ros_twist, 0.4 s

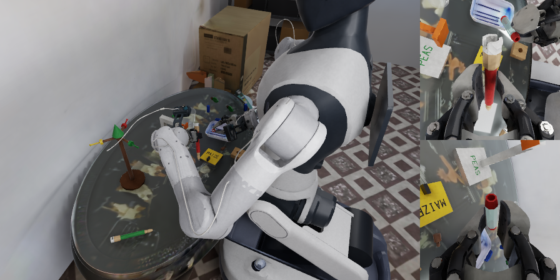R 347 -101 176, 84 34 -42, 52 -28 81, 14. L 379 10 215, 6 -81 -58, -92 -27 29, 15. Camera -47 700 958, 34 -64 -69, -89 -47 0

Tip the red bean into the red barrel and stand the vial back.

right_twist: {linear: {x: 0.058, y: 0.033, z: 0.085}, angular: {x: -0.15, y: -0.47, z: 0.11}}
right_gripper: {position: 0.000}
left_twist: {linear: {x: 0.000, y: 0.000, z: 0.000}, angular: {x: 0.00, y: 0.00, z: 0.00}}
left_gripper: {position: 0.000}
